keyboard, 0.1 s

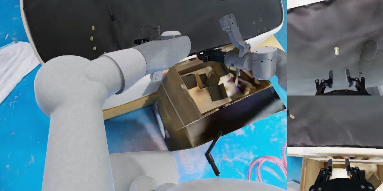R 351 580 420, -29 75 59, 88 -3 48, 28. L 109 626 491, -20 75 63, -96 -2 -28, 28. Camera 1486, 16 92 35, 99 -17 0

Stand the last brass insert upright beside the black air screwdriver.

esc
